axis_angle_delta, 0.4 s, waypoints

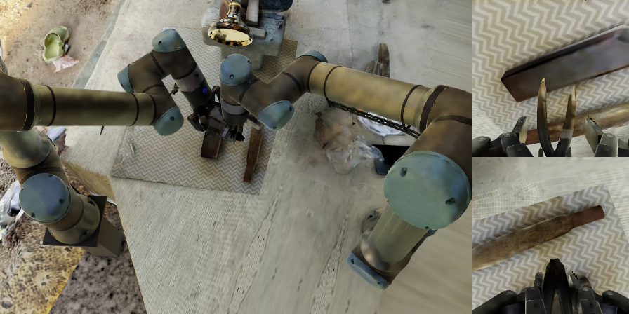R 252 -4 131, 1 0 -100, -87 50 -1, 33. L 284 49 127, -26 -43 -86, 86 -51 0, 70. Camera -295 -17 1115, 43 1 -90, 5 -100 1

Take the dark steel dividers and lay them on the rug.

right position: 0.0 0.0 0.0; rotation: 0.44 0.22 0.87 0.5; gripper: 0.0
left position: -0.1 0.0 -0.1; rotation: 0.10 0.02 1.00 0.8; gripper: 3.0
